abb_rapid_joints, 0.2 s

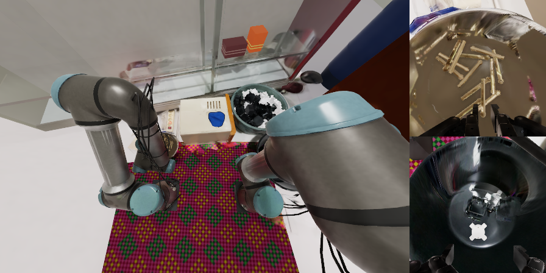R joints 16 -97 132 -125 -90 21, 227 -571 94, -1 0 -100, 100 -8 -1, 87. L joints 83 -47 157 -207 -90 -175, 298 347 -146, 11 -2 -99, -21 -98 0, 22. Camera 67 9 747, 38 1 -93, 2 -100 -1
T_ROB_R: MoveAbsJ [16.0,-96.6,131.8,-125.1,-90.3,20.7], vmax, fine, tool0;
T_ROB_R: g_MoveTo 87.4;
T_ROB_L: MoveAbsJ [83.3,-46.7,157.3,-207.1,-90.4,-174.7], vmax, fine, tool0;
T_ROB_L: g_MoveTo 22.3;

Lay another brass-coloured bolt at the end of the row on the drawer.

T_ROB_R: g_MoveTo 87.5;
T_ROB_L: MoveAbsJ [83.1,-46.6,157.4,-207.2,-90.3,-174.8], vmax, fine, tool0;
T_ROB_L: g_MoveTo 22.4;
